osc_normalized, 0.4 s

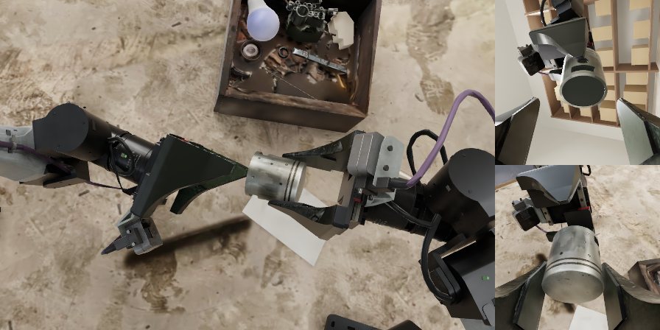R 159 -98 321, -2 98 -18, 100 2 -1, 57. L 151 -31 301, -16 -95 27, 26 -30 -92, 86. Camera 11 3 866, 27 -9 -96, 30 -94 17

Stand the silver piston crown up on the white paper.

[-0.002, 0.000, 0.001, 0.004, -0.002, 0.007, 0.63, -0.040, 0.189, 0.001, -0.007, -0.007, -0.058, -0.97]
